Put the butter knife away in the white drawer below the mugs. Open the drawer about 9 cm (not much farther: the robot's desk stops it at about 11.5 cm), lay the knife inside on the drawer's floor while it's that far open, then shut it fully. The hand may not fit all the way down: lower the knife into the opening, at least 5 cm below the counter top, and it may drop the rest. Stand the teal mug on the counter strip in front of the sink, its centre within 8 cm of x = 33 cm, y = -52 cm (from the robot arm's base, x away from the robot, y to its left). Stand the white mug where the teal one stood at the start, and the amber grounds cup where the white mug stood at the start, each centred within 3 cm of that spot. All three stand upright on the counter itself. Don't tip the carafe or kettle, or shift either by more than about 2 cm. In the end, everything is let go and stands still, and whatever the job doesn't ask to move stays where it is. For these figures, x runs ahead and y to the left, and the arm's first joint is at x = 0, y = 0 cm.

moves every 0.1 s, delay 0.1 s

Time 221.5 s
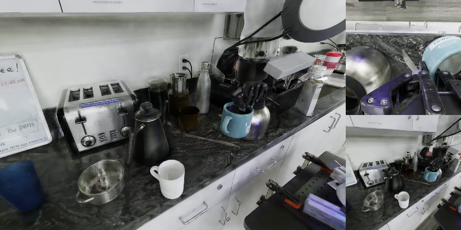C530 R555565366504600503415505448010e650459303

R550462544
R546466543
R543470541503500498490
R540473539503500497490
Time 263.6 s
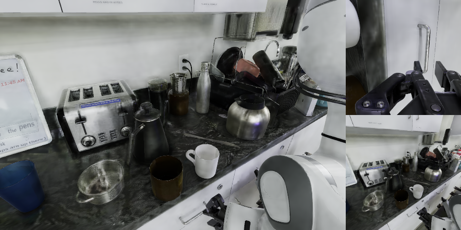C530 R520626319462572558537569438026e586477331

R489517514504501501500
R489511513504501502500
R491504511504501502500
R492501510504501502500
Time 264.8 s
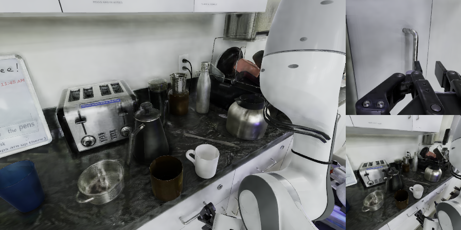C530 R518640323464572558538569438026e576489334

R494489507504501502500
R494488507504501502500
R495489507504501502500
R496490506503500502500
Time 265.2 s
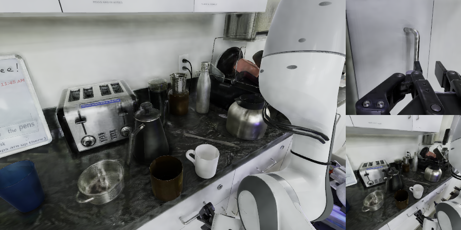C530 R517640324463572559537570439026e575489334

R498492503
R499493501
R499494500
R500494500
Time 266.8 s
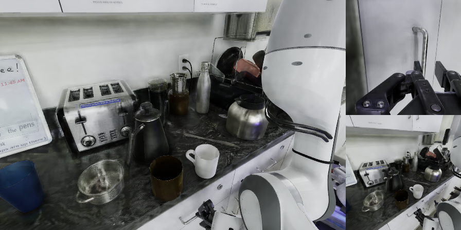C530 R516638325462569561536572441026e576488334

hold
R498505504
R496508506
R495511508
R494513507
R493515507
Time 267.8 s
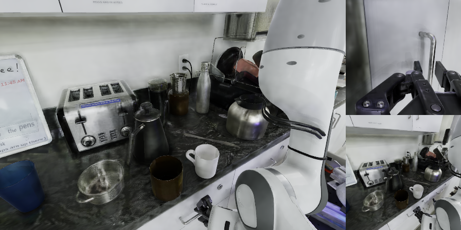C530 R516638329462569562536573442026e576488335

R492519500
R492518498
R492518498
R492517498
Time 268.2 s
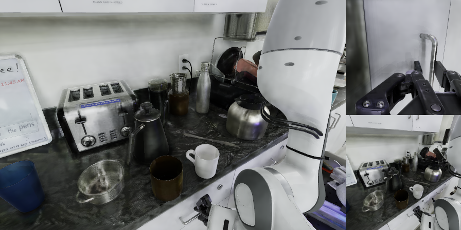C530 R516639330462569562536573442026e576488335

R492517498
R494516498
R497513498
R499509498
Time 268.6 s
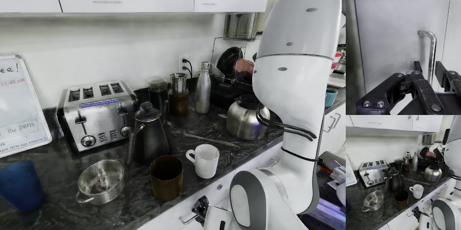C530 R514641330462569561536572441026e574491336

R500503498
R500498499
R500495500
R500494500
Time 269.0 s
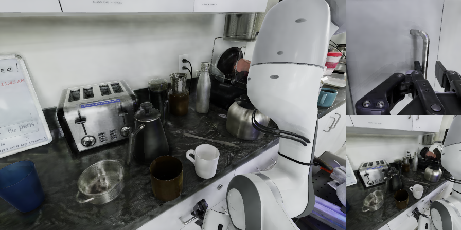C530 R514644330463570561537571440026e573493337

R500494500
R500494500
R500494500
R500494501
R500494502
R501495502
R502496502
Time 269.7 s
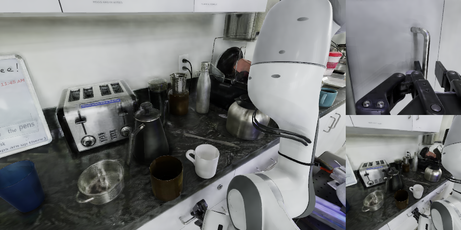C530 R513644329462570560536571440026e573493336

R504498502
R505499501
R505500501
R503500501
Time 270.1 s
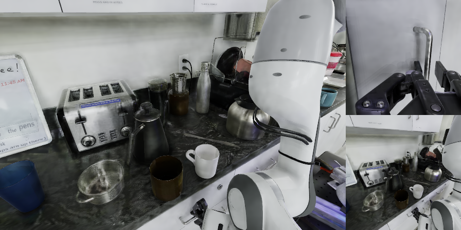C530 R513643329462570561537572441026e573492336

hold
hold
hold
R500500500500501500474
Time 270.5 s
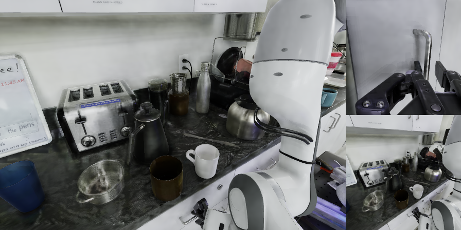C530 R514643330462570561537572441026e573492336

R500500500500501500474
R500500500500501500477
R501501499500500499492
R501501499500500499492
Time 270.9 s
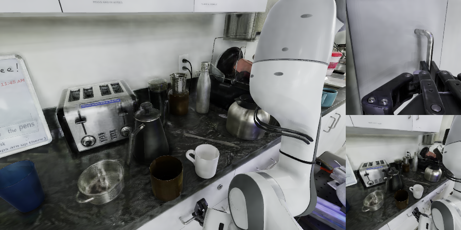C530 R513643330462569561536572441009e573492336

R501501498500500499492
R509501485
R517501473
R517501473
R523501463
R526502458
R524502462
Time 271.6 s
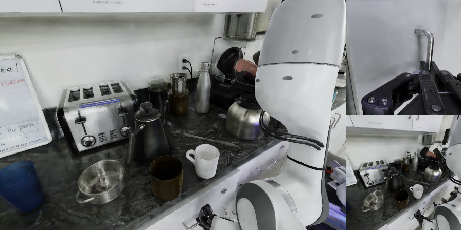C530 R517642325462569562536573441009e573492332

R523502463
R520502467
R517502473
R515502476
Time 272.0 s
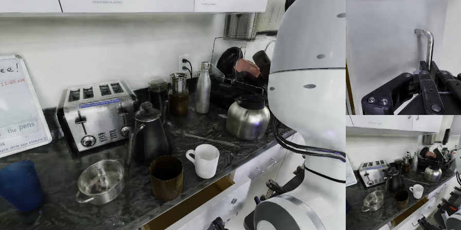C530 R522642315461569561536572441009e573492328

R513502479
R512502481
R511502483
R509502486
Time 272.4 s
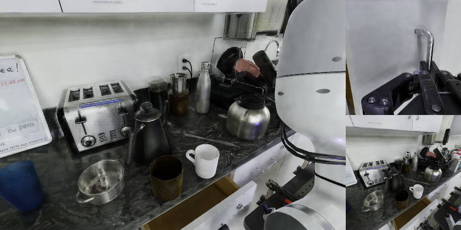C530 R525642311461569561536572441009e573492325

R507502489
R504502493
R502502497
R500502500
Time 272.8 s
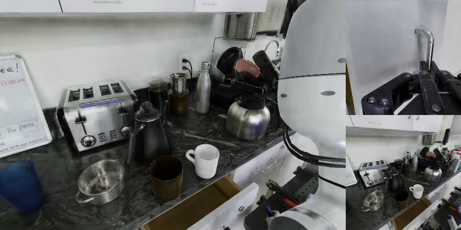C530 R526642310461569561536572441009e573492325

R499502502
R499502502
R499502502
R499502502
R499502502
R499502502
R499502502
R499502502
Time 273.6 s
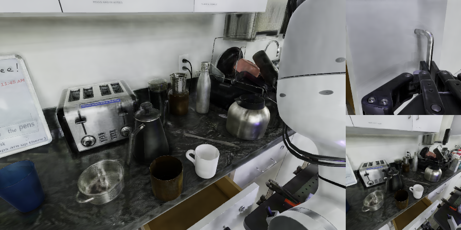C530 R526642310461569561536572441009e573492325

R499502502
R499502502
R499502502
R499502502
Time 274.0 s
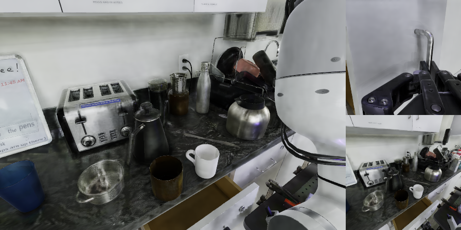C530 R526642310462570561536572440009e572492326

R500501501500500500514
R500499499500500500512
R501499499500500500513
R501499496
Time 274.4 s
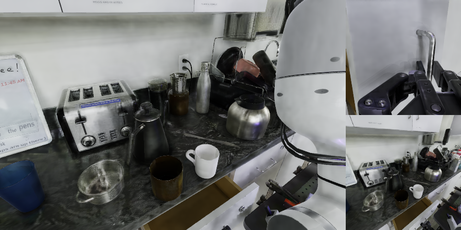C530 R526642311462569562536572441020e572492326

R506486485495500498500
R511472476491500495500
R510458476486499493500
R506446483483498493500
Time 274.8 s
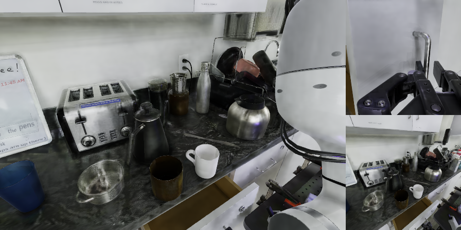C530 R528641307467573560539568438021e574490328

R504432496480498493500
R504423506478498492500
R506420519483500495500
R508420529488501499500
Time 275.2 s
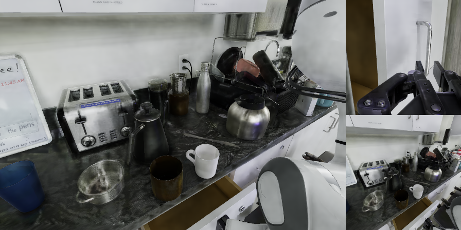C530 R526625304479588543545548425021e588476334

R519431539492507502500
R528440545493513504500
R531452547494516505500
R528459548496517507500
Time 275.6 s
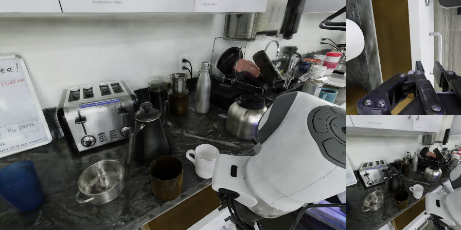C530 R530608314489595531540532414021e612462329

R524464547497517508505
R520467544496518509505
R515469542494519509505
R511471540493519508500
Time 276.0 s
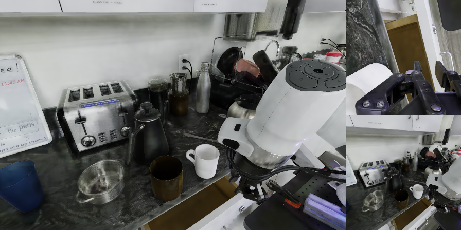C530 R540601328496597525522526406026e629457316

R507473542493519507500
R505476543493520506500
R502478543493520505500
R499480543493520504500
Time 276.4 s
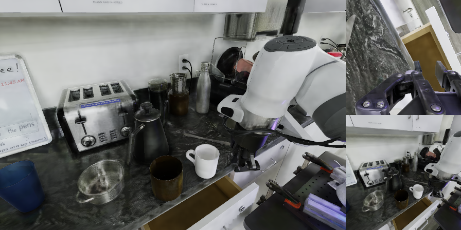C530 R543596342499599516501516401027e635457315

R493481544493519504500
R488482546493519504500
R482485547493518503500
R478491547493517503500
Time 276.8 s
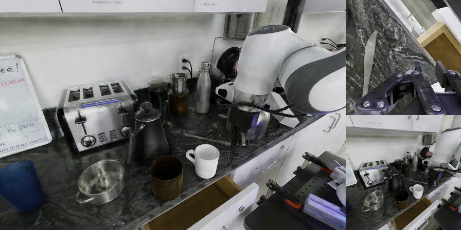C530 R545593356501600509481509402027e635456318

R474496546492516502500
R472501546494512502500
R471505547495508502500
R471506547497506502500
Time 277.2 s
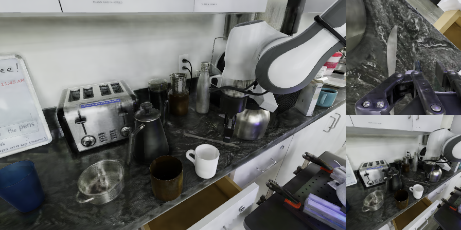C530 R542592369501600502467502406027e630457325

R473511543499503502500
R476513538
R479514533
R481512530503500501500
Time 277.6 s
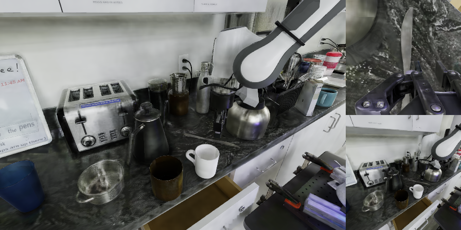C530 R538596379501600497463497407027e622459335

R483509527504500502500
R484506524504499502500
R486505521505499502500
R488505518505499502500
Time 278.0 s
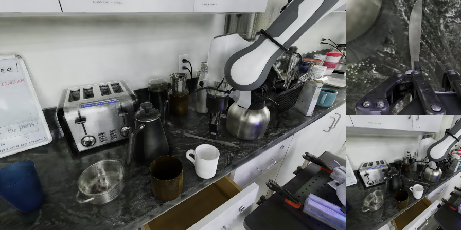C530 R536600383502600495462496408027e618461341

R489505516505499502500
R489506515505499503500
R489506515506499503500
R489504515506499503500
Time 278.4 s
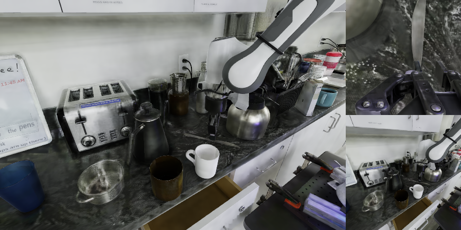C530 R535603384502600495463496407027e616462343

R490502514506500502500
R491499513505500502500
R490498513505500502500
R490497513505500502500
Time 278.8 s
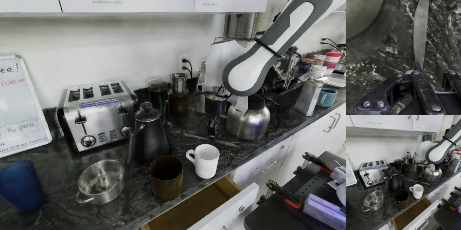C530 R535604384502600495463496407027e615462344

R490497513505500502500
R491497510505501502500
R494499505503501501500
R496500501
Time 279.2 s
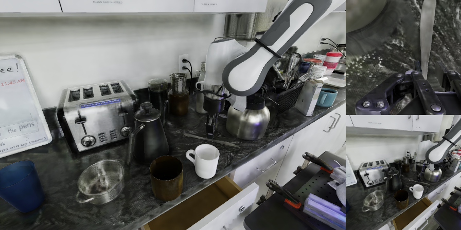C530 R534603387500600499464499407027e615462344

R498500498
hold
hold
hold
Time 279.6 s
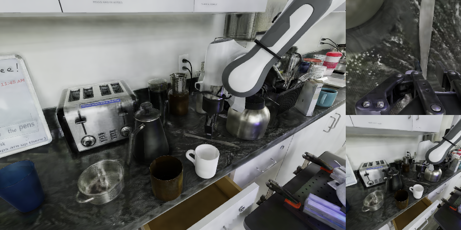C530 R533603387500600500463500407027e614463344

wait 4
R501504501
R501508501
R501510501
R501512500
R501513500
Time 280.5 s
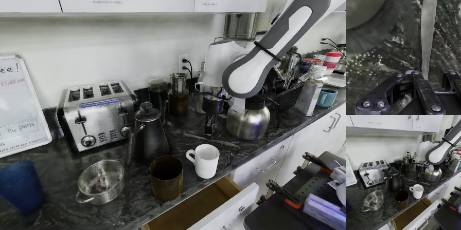C530 R533605388500600500463500407027e614463345

R500512500
R500510499
R500508499
R500506499
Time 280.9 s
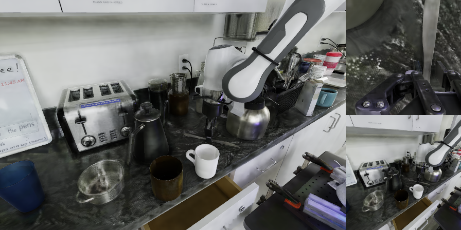C530 R533608388500600500463500407027e612464346

R500504500
R500504499
R500504499
R500504499
R500504499
R500504499
R500504499
R500504499
R500505499500500500473
R500505499500500500473
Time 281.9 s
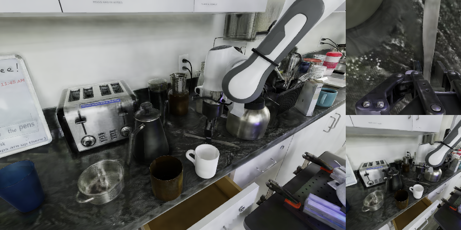C530 R533608388500600500463500407026e612464347

R501505499500501500475
R503505500499501500488
R503504500499500500488
R503504499499500500488
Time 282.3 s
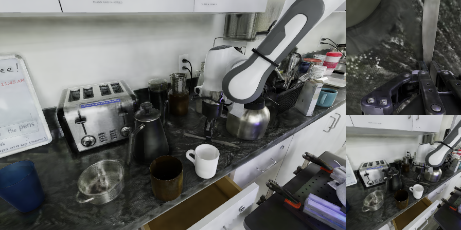C530 R532608388500600501463500407012e612464346

R502504499
R502504499
R502504499
R502504499
R502504499
R502504499
R503504499
R502504499
R501485495
R500465491
R499450476500497500490
R499435461501494500490
R501434451502489501490
R505439447504485501490
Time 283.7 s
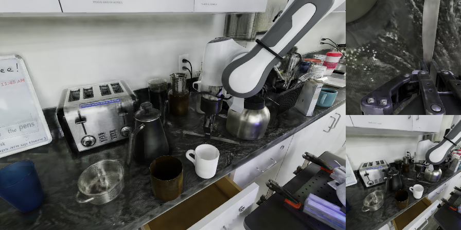C530 R530600384500600502466501406012e615462342

R511450448505481501490
R515458450505479501490
R515463451505478500490
R515465452505477500490
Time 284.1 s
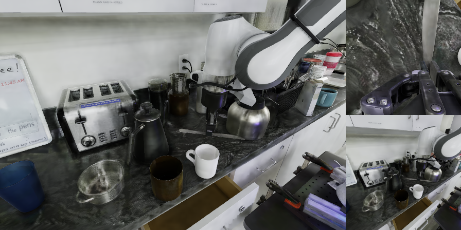C530 R528588370498600508483507402012e624458330

R513468451505476500490
R512470451506475500490
R511474450506475500490
R510477450507475500490
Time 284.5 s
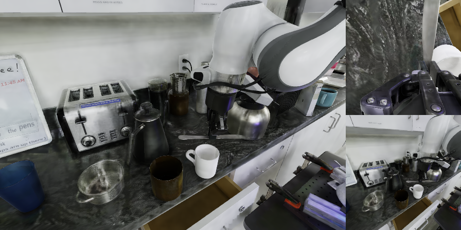C530 R527582356495599513507513401011e631457322

R509483451507475500490
R508488453507476500490
R505496457507477501490
R501503460508478501490
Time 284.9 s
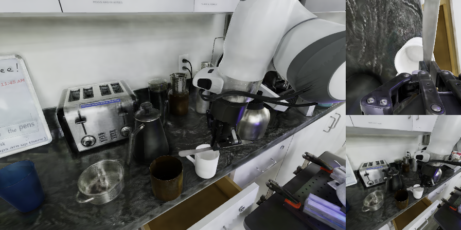C530 R526579340492598516530518406011e635456317

R499508464508480501490
R497516468506485501490
R494524470504490501490
R492530473502494500490
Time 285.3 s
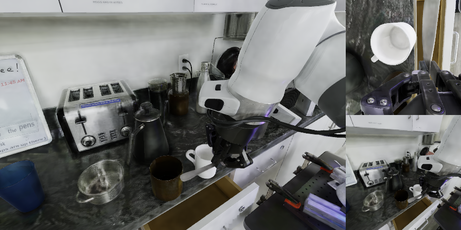C530 R524582328487597521547525415011e634457316

R491539479501497500490
R489543486
R487544490
R486543496
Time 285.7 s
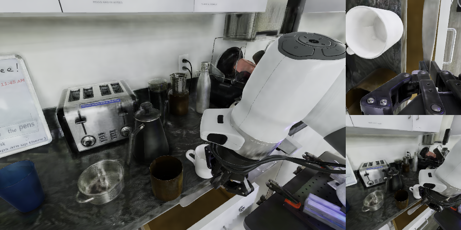C530 R523594321485596523550528418011e625458320

R485538499
R485532502
R487526504
R489515505
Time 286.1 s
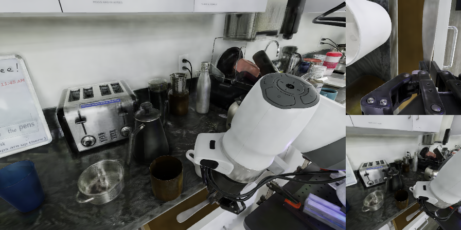C530 R521607320486597522551526418011e611462329

R491510504
R491506504
R492504504
R493504504
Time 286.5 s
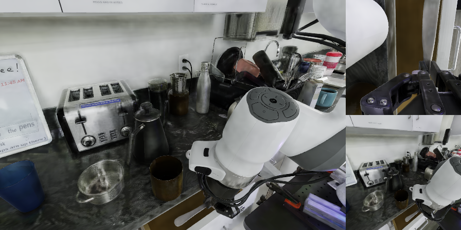C530 R520612321487597520550524417011e605465334

R493504504
R493504504
R493504504
R493502503
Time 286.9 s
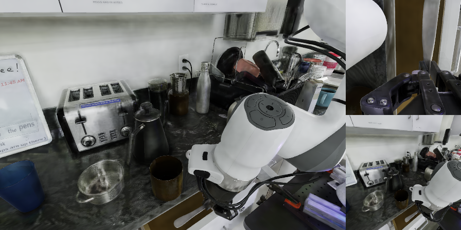C530 R519615322487597521550525417011e602466335

R493500503
R493497502
R494495502
R494494503
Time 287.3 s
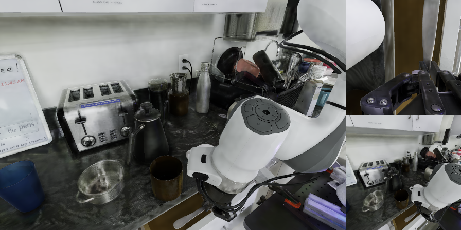C530 R519617322487597520550524417011e600467336

R494493503
R494493503
R496494503
R498495503
R500496502
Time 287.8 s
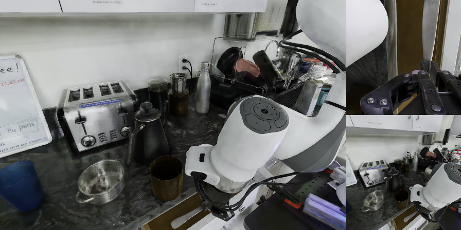C530 R518616322486597521550525417011e600467336

R501497502
R501497502
R501497503
R501497503
R501497503
R501497502
R501497502
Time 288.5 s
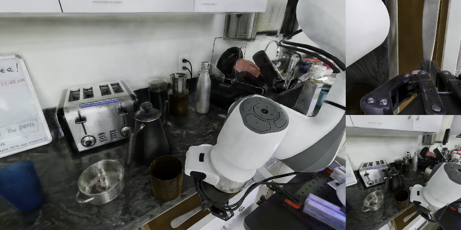C530 R517616322486597521550525417011e600467336

R501498501
R502499500
R502500499
R503501499
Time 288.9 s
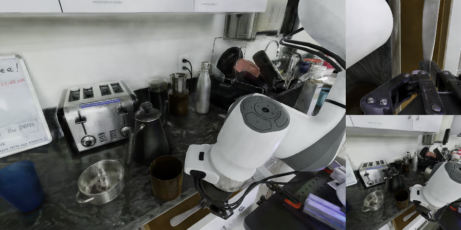C530 R517615322486596522550526418011e601467336

R503501499
R503501500
R503501500
R503501500
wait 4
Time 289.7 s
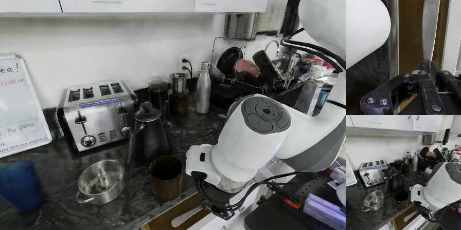C530 R518616322486597522550526418011e601467336

hold
R499506501
R498512502
R498514502
R497518500
R496520498
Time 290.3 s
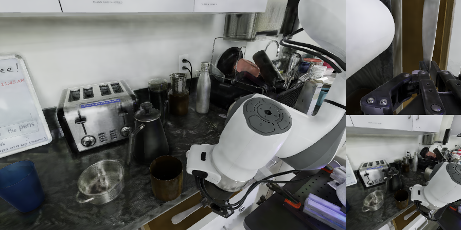C530 R518616324485596524549528418011e601467336

R495522496497499498490
R494522495496499498490
R492522494496499499490
R490522494497499500490
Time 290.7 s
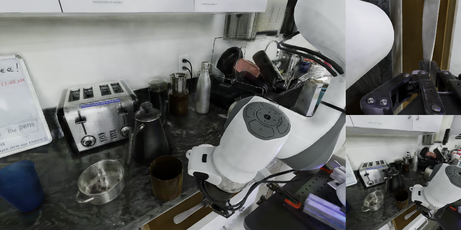C530 R519618326486596524550528418011e600468336

R489520494497499500490
R488518493497499499490
R488515492497499499490
R488514493497499499490
